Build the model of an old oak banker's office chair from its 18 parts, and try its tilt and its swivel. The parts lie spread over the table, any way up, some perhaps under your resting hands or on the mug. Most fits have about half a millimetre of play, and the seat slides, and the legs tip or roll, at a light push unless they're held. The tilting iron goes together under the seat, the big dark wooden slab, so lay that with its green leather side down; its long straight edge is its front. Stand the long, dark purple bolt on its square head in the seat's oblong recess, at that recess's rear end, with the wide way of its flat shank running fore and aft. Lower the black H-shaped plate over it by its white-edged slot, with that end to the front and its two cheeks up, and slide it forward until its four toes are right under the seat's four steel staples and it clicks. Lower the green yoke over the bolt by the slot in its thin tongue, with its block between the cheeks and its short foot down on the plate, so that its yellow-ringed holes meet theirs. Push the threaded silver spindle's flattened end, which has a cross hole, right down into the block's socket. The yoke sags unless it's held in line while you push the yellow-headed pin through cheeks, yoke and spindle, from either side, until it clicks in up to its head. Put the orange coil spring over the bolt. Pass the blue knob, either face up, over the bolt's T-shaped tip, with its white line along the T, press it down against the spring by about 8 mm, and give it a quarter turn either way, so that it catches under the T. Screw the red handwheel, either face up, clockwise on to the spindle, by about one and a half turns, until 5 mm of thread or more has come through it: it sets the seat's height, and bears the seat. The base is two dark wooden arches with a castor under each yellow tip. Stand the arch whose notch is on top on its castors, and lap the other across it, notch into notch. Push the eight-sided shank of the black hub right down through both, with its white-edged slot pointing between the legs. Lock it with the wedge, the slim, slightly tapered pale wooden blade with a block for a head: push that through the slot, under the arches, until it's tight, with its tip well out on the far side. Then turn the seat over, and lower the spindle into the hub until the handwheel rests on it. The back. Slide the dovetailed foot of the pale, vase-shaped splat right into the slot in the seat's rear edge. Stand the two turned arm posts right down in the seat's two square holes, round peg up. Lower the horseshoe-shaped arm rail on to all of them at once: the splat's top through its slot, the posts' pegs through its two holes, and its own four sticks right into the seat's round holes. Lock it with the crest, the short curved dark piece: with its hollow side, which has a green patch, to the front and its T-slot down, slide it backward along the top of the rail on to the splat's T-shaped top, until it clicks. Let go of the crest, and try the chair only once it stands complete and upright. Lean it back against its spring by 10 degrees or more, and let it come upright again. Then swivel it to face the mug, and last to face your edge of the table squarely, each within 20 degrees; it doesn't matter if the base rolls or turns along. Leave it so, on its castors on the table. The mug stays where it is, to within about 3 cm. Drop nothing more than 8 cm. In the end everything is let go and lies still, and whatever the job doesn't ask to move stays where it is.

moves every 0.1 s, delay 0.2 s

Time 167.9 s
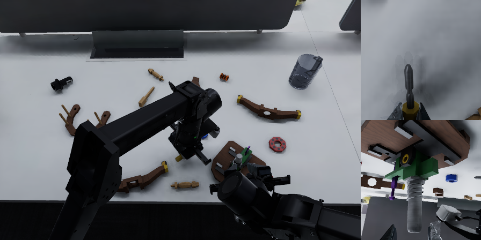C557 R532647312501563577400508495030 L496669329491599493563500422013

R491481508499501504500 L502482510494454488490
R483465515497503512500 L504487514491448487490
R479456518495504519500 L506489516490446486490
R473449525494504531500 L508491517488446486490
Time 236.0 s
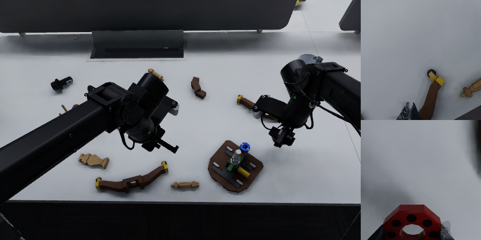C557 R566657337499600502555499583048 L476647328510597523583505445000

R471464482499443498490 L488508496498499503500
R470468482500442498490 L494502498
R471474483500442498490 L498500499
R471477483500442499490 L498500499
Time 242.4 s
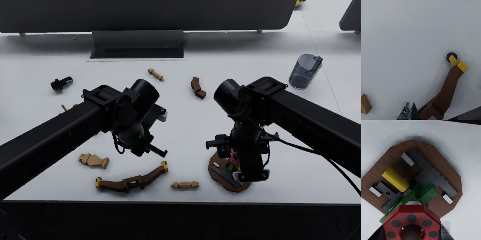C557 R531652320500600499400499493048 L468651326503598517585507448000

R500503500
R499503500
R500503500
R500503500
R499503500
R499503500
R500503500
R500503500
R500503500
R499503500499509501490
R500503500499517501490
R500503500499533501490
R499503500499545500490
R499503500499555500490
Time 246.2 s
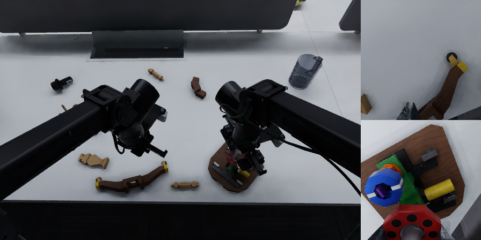C557 R532655320499600498525498403048 L468651326503598517585507448000

R500501501499557500490
R500501500499548500490
R500501500499541500490
R500501500500529499490
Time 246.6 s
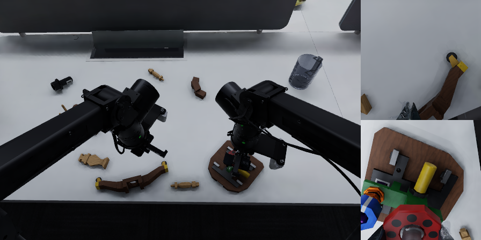C557 R531655320499600498456498410048 L468651326503598517585507448000

R500501500500521499490
R500501500500512500514
R500501500500506500512
R500501500500502500510
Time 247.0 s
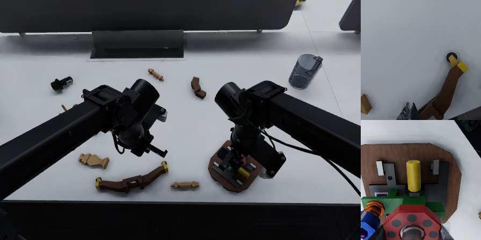C557 R531655320499600499429498430048 L468651326503598517585507448000

hold
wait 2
R500494500500499500500
R500487500500497500500
R500489500500482500500
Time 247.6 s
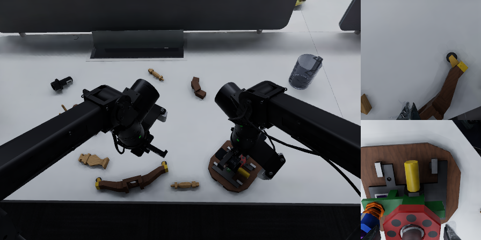C557 R532655320499600499427498432058 L468651326503598517585507448000

R500495499500468500500
R500500499500453500500
R500500500500445500500
R500500500500440500500
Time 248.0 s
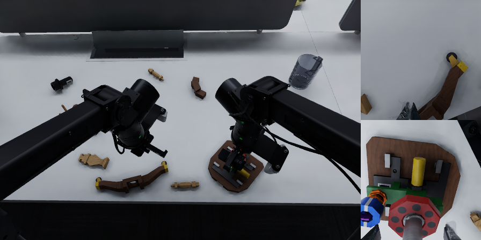C557 R531652320499600499446499416058 L468651326503598517585507448000

R500500500500438500500
R500501500501438500500
R500502500501438500500
R500502500500438500500
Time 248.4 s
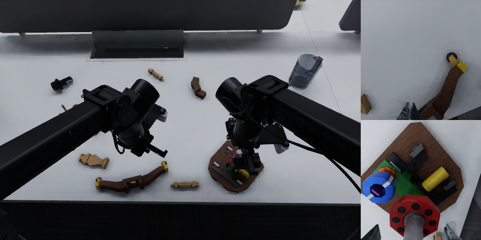C557 R532651320499600499515499401058 L468651326503598517585507448000

R499501501500437500500
R499501501500437500500
R499501500501438500500
R500501500501438501500
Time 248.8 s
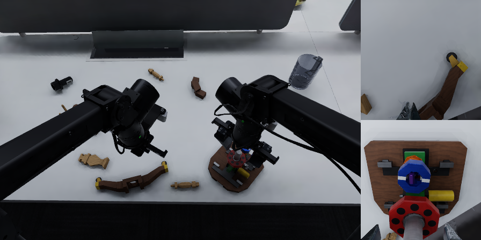C557 R532652320499600499579500439058 L468651326503598517585507448000

R500501501500438501500
R499501501500437501500
R498501501501437501500
R499502501501438500500
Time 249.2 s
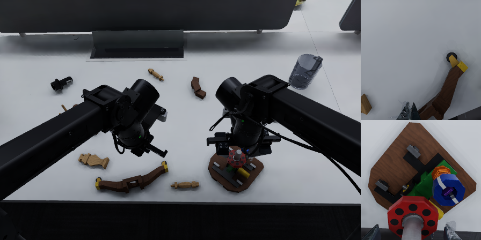C557 R532652320499600499599501510058 L468651326503598517585507448000

R499502501501438500500
R499502501501438500500
R498502501500437500500
R498502501500437500500
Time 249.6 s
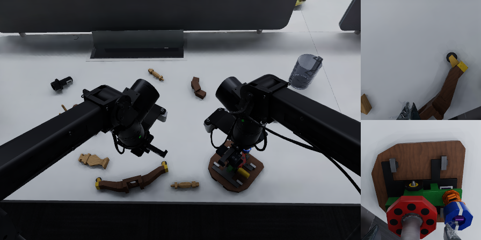C557 R533652320499600499566501575058 L468651326503598517585507448000

R499502501500437500500
R499501500501440500500
R498501500501443500500
R498501500500452500500
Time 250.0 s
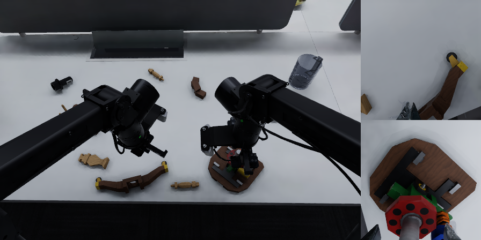C557 R533652321499600499496501600058 L468651326503598517585507448000

R498501500500459501500
R499501500500470501500
R499500500500478501500
R499500500500488501500
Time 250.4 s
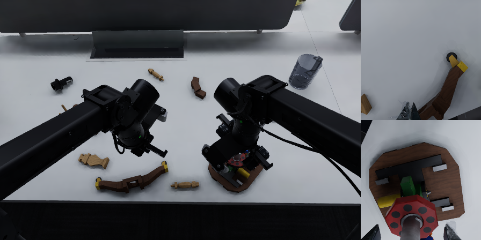C557 R532652321500600499443501582058 L468651326503598517585507448000

R499500500500495501500
hold
hold
hold
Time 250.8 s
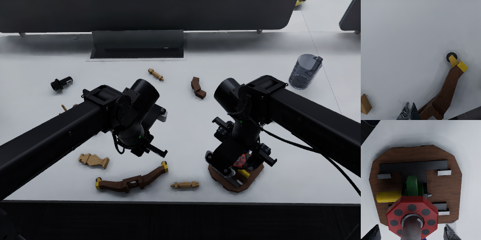C557 R532652321500600499432501573058 L468651326503598517585507448000

R499503500
R499506499499499501500
R499507499
R499508499
R499509500
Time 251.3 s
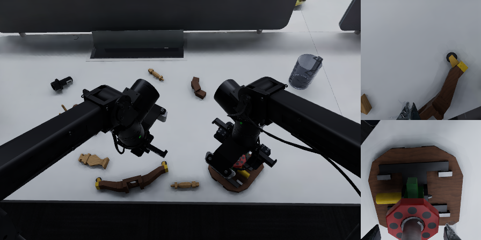C557 R532653320499600499431501573058 L468651326503598517585507448000

R499506500
R498504500
R499503500
R499502500
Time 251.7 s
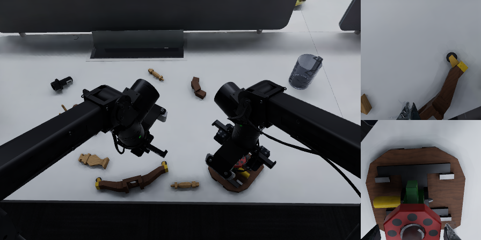C557 R532655320499600499431500573058 L468651326503598517585507448000

R499502499
R499502499
R499502499
R499502499
R499502499
R499502499
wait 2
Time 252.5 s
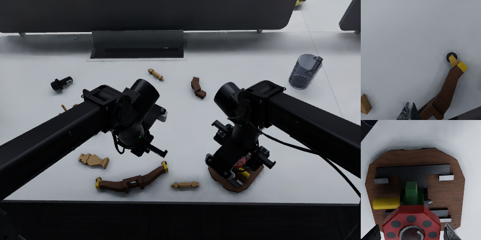C557 R532655320499600498431500573058 L468651326503598517585507448000

hold
R500500500499501501460
R500500501499501501460
R500500501500500500460
R500500501500500500460
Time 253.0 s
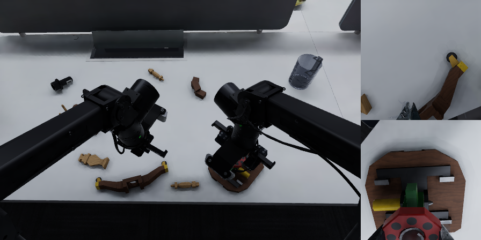C557 R532656320498600497432500573048 L468651326503598517585507448000

R500500501501500500460
hold
R500500501
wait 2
R501500501500508499490
R501500501500516499490
R501501501500530499490
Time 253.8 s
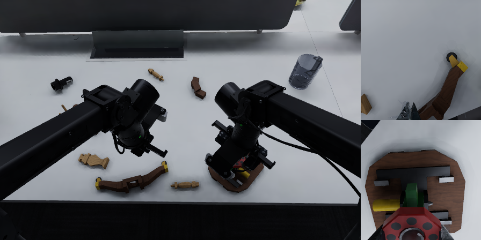C557 R532656320498600497432500574048 L468651326503598517585507448000

R501502501499541500490
R500502501499550500490
R500503501499555500490
R500502501499558500490
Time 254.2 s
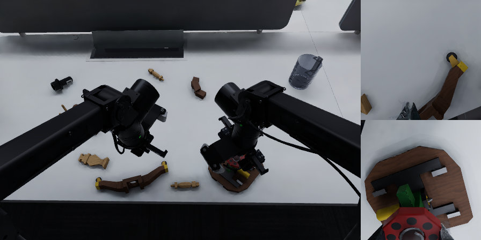C557 R532656320497600498464501593048 L468651326503598517585507448000

R500502501499559500490
R501502502499559499490
R501502502499559499490
R501502501499559500490
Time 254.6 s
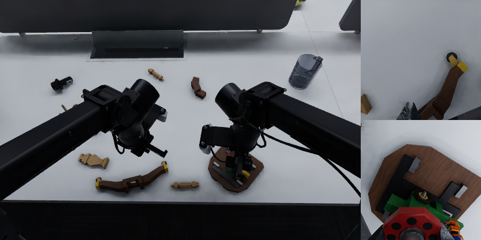C557 R532656320496600498531503595048 L468651326503598517585507448000

R501502501500558500490
R501502502499559500490
R501502501499559499490
R500502501499559499490
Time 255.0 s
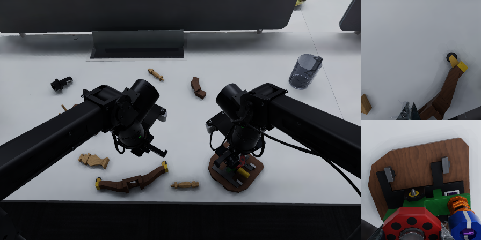C557 R532656320497600500586503552048 L468651326503598517585507448000

R500502501499559500490
R500502501499558500490
R500503501499558500490
R500503501499558500490
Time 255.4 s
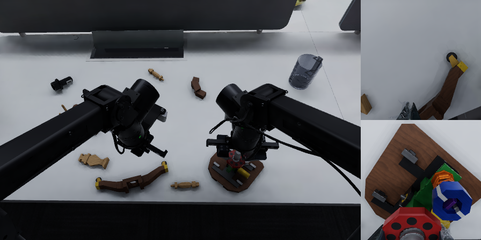C557 R532657320498600500598502483048 L468651326503598517585507448000

R500503501499559500490
R500503501499559499490
R500503501499559499490
R500502501499555499490
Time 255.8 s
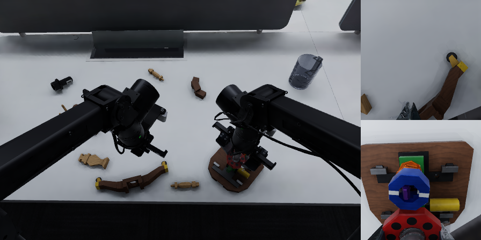C557 R532657320498600500563501423048 L468651326503598517585507448000

R501502502499551499490
R501502502500543499490
R501502502500536499490
R501502502500526499490
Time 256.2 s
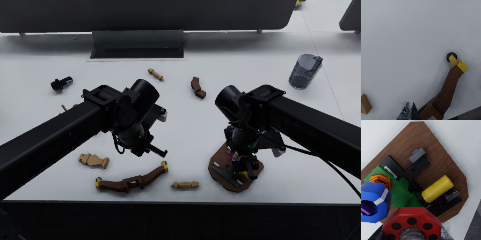C557 R532657320499600499504499400048 L468651326503598517585507448000

R501501502500519499490
R501501502500511499490
R501501502500505499490
R501501502
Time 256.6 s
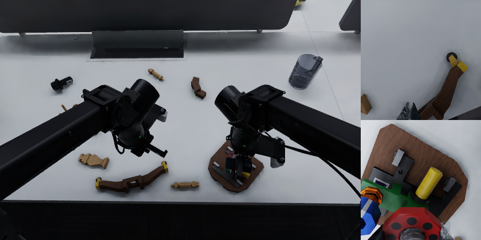C557 R531657320499600499474498404048 L468651326503598517585507448000

R501501502
hold
hold
hold
hold
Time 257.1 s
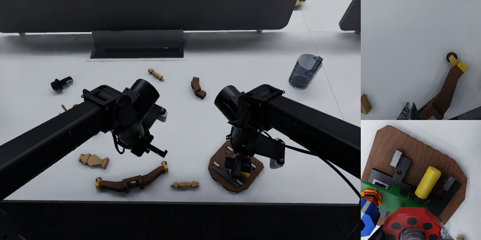C557 R531657320499600498471498404048 L468651326503598517585507448000

hold
R500501501501500499514
R500501501501500499510
R501501501501500499508
R501498498
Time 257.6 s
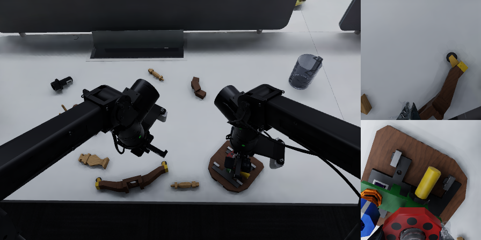C557 R531658320500600499471499404052 L468651326503598517585507448000

R501498497
R501498496
R501488496
R501479496
R501471496499498500486
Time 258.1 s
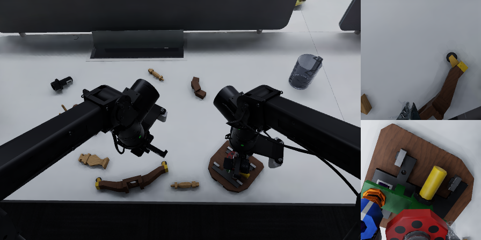C557 R531658321500600500471500404057 L468651326503598517585507448000

R501467496499497501486
R495461494500483504491 L492497504500499500500
R489457492500469507500 L484495509501498499500
R479463490502455510500 L468490518502492498500
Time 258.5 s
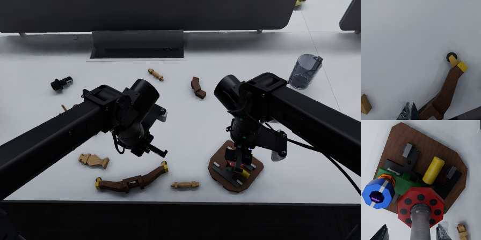C557 R531649322499600501474500404044 L468651326502599517585507448000

R472471488503446512500 L459486524504488496500
R467482488506442512500 L450483529507482494500
R465488490508441513500 L448481532509479493500
R462494491511441514500 L447481535511476493500
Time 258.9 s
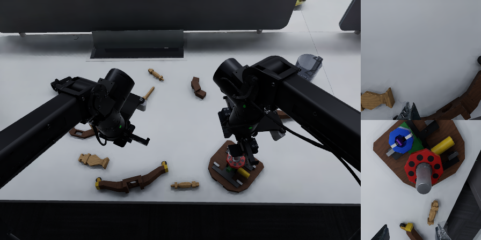C557 R523638320487599501526504403043 L454648333502598520591507460000

R460497492513441515500 L447482535512475493500
R459502492516442515500 L451481533512478494500
R458506492517442515500 L455481532511481496500
R456508492519443516500 L464484527508487497500
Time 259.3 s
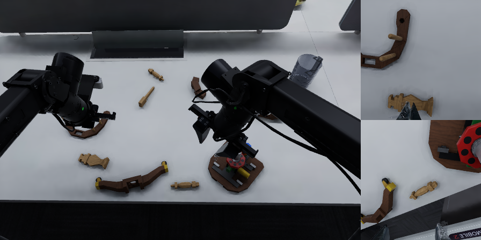C557 R510637318471596499580524445043 L433642344500594533599504490000

R455510492520444516500 L469489523506491498500
R453512491522445517500 L479493516503496498500
R451514491524445519500 L485494512503498499500
R449517491526446520500 L494497507
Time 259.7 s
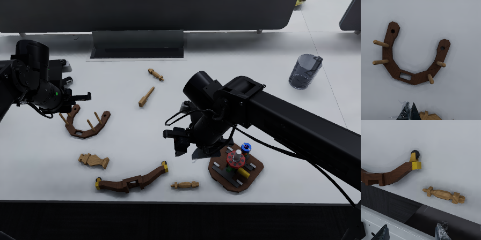C557 R495643316457590494589544513043 L418637352495591541600502508000

R447518491527447521500 L499498504
R445520491527451521500 L501499504
R444520490526454521500 L501499504
R450516491521463518500 L501499504
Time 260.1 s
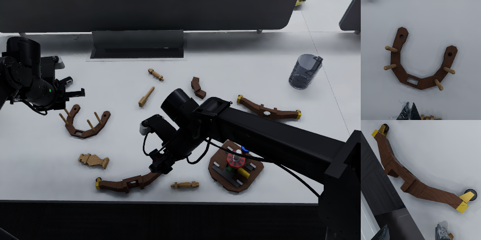C557 R478653313444582487550546573043 L415636354495591542600501509000

R457512492516471515500 L501499504
R469504494510482511500 L501498504
R477501494506488509500 L501498504
R486495495503493506500 L501499504
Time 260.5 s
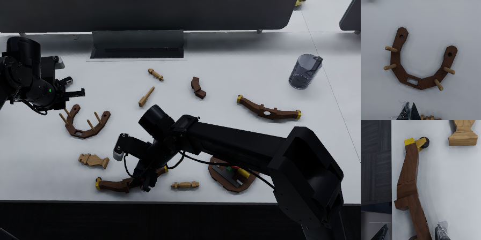C557 R462663310437575480508532595043 L415636354495591542600501509000

R492492496501495505500 L501499503
R495490496500497504500 L501499503
R496491496499497503500 L501499503
R496491496499498503500 L501499503
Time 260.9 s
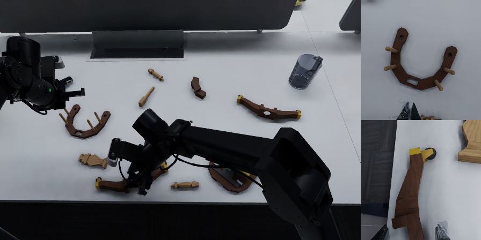C557 R458665310436574480501527596043 L415636354495591542600501509000

R497492495499498503500 L501499503
R498493495499498503500 L501499503
R498492495499497503500 L501499503
R497491495499498503500 L501499502
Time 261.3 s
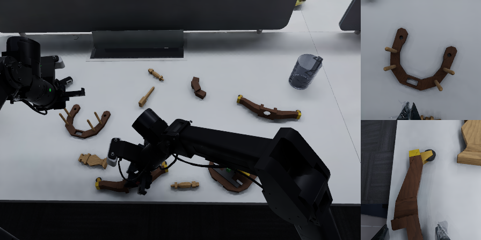C557 R458665310435574480500527596043 L416636354495591542600501509000

R497491495499498503500
R497491496499498503500
R497491496499498503500
R497491495499498503500
R497491495499498503500
R497491495499498503500
R497491495499497503500
R497490496499497503500
R498491496499498502500
R498492497
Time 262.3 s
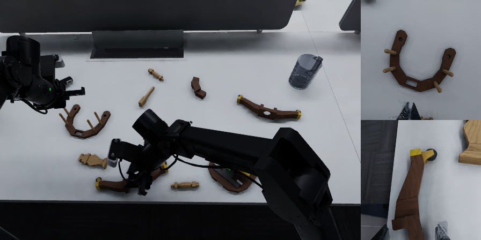C557 R458665310435573479500527596043 L416636355496590543600501509000

R498493496
R498493497
R498493497
R498493497
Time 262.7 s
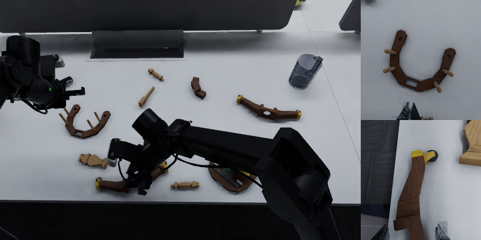C557 R458664310435573479499527596043 L416636355496590543600501509000

R498494497
R498493497
R499494497
R499495498
R499494498
R499495498
R499495498
R499494498
R499495498
R499495498
R499494498
R499494498
R494499496498499502500
R489503494498499502500
R489504494
R491505495
R492504498
R492504498
R494502497
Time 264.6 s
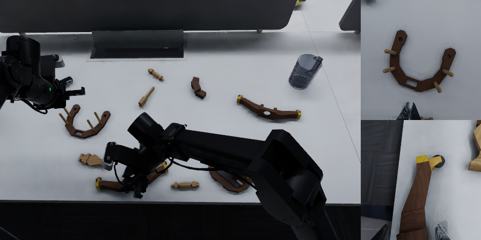C557 R455666308435572477498529596043 L416636355496590543600501509000

R494502498
R493503499
R493504498
R495503498
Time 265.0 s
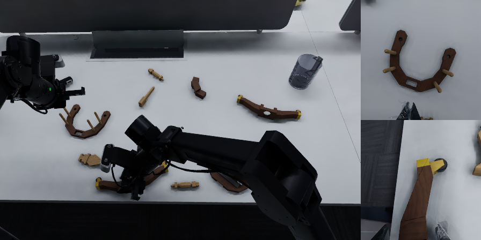C557 R453668307434572477498529596043 L416636355496590543600501509000

R497501500
R498499501
R499499501
hold
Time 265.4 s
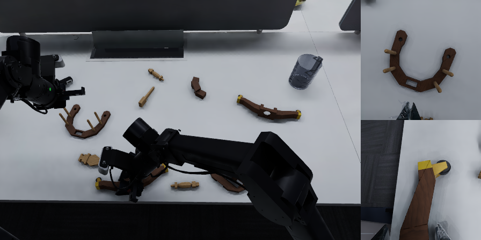C557 R451669306434572476498529596043 L416636355496590543600501509000

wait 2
R499499501500500500460
R499499501500500500460
R500500500500500500471
R500500499500499500476
R500500499500499500476
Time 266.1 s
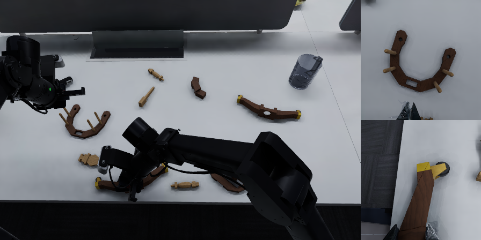C557 R451669307434571477498529596026 L416636355496590543600501509000

R500500499499500500476
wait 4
R501490499
R501480499
R505468509498510502490 L511502502499500497536
R509458519497521505490 L523504504499500494536
R519462543493537510490 L545506506498500485526
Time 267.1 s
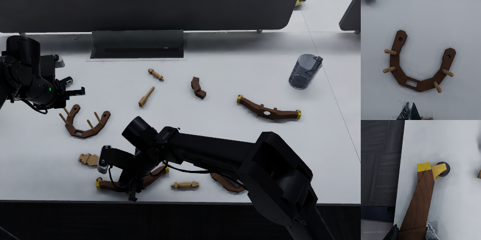C557 R452667306435572476500531595026 L416636355496590543600500509004

R529471562490548513490 L560506508496499478508
R535479574488550517490 L572505510492499469500
R535479575488548521490 L576505510488499463500
R532479570490540523490 L575506507483499461500
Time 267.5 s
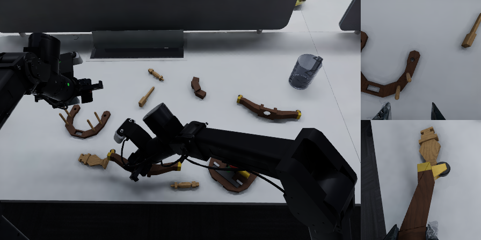C557 R460657321424564502537542583026 L433638359514590541598481508035

R531479567492535522490 L571508505480499462500
R527480557495525518490 L559510503481499469500
R523484547497518514490 L550511502483500476500
R516489532499511509490 L533509503489500485500
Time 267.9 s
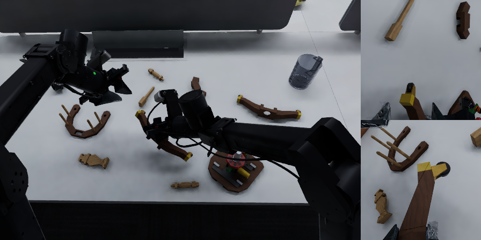C557 R473652347419549534559563550026 L460641364553581526580442517035

R510488524500507506490 L522507502493500490500
R503489513502503504490 L511503500496500495500
R501492507502501502490 L505500500498500497500
R499494503 L502498499
